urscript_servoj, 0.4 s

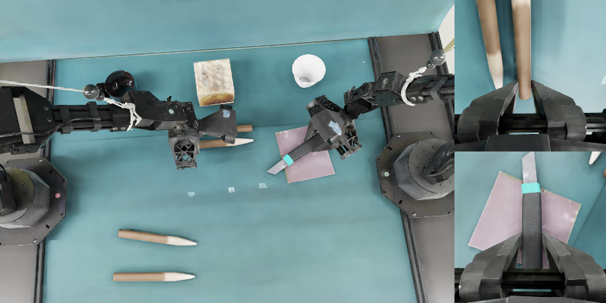R joints -45 -1 62 67 35 -133, 95 -225 23, -23 51 -83, 88 47 5, 26. L joints 16 22 17 -1 49 17, 115 77 17, 0 -3 -100, -100 0 0, 16. Camera -184 -9 965, 28 -1 -96, -7 -100 -1
servoj([-0.7913, -0.0157, 1.0849, 1.1751, 0.6133, -2.3295]) # right
rq_move(154) # right
servoj([0.2864, 0.3891, 0.2926, -0.0092, 0.8542, 0.2890]) # left
rq_move(193) # left

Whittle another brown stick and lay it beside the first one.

servoj([-0.8000, -0.0052, 1.1071, 1.2016, 0.6235, -2.3452]) # right
rq_move(255) # right
servoj([0.2864, 0.3913, 0.2929, -0.0092, 0.8507, 0.2890]) # left
rq_move(253) # left
